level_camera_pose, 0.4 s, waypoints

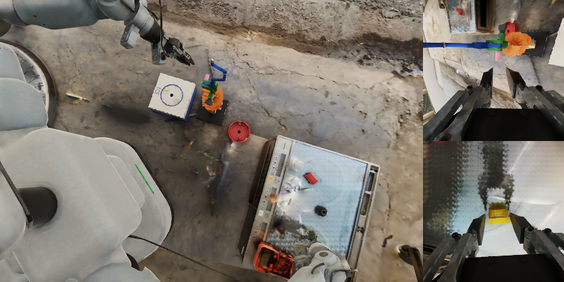R 425 1047 -302, 23 97 7, -27 -1 96, 43. L -79 795 365, 62 75 -25, -73 66 18, 22. Camera 1253, 0 99 11, 100 0 0
R606762175523597507473499596043 L480699341562575475427566518022

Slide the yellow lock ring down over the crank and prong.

R606762175523597507473499596000
